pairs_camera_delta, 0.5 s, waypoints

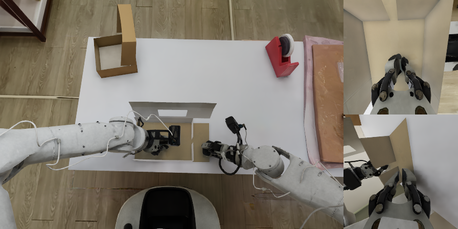R 125 122 853, -72 -12 69, 57 46 68, 7. L -25 119 866, 54 23 81, -1 96 -27, 0. Camera 881, 0 -28 -96

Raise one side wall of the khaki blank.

R: position x=+30 y=+8 z=-4 rotation rx=+1.9 ry=-7.6 rz=-16.1 grip=+12 | L: position x=-1 y=+2 z=+0 rotation rx=-0.3 ry=-0.2 rz=+0.2
